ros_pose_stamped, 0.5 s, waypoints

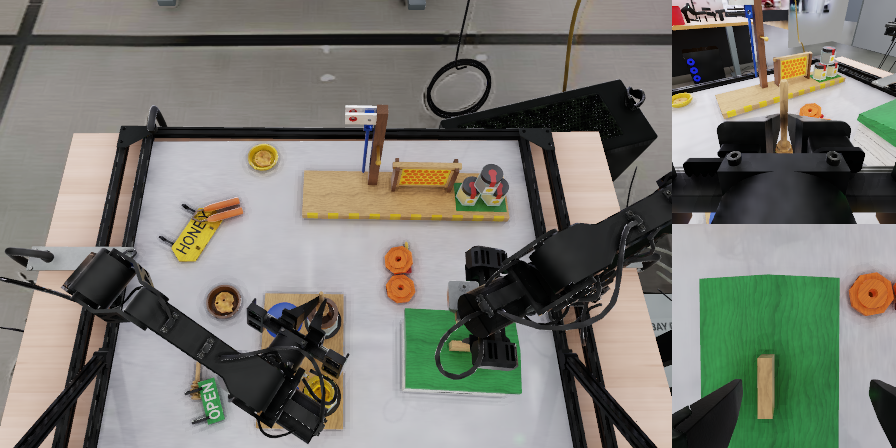R -103 -208 201, 2 26 -97, 100 -5 0, 67. L -65 28 156, 84 -49 -24, -51 -86 0, 7. Camera -314 8 1000, 43 -1 -90, 0 -100 1
right_pose: {position: {x: -0.1028, y: -0.2080, z: 0.2014}, orientation: {x: -0.717, y: -0.684, z: -0.097, w: 0.089}}
right_gripper: {position: 0.0672}
left_pose: {position: {x: -0.0655, y: 0.0281, z: 0.1557}, orientation: {x: 0.760, y: -0.208, z: 0.595, w: 0.162}}
left_gripper: {position: 0.0072}

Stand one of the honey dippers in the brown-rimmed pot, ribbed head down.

right_pose: {position: {x: -0.1029, y: -0.2079, z: 0.2013}, orientation: {x: -0.718, y: -0.684, z: -0.097, w: 0.089}}
right_gripper: {position: 0.0683}
left_pose: {position: {x: -0.0658, y: 0.0278, z: 0.1241}, orientation: {x: 0.760, y: -0.208, z: 0.594, w: 0.161}}
left_gripper: {position: 0.0000}
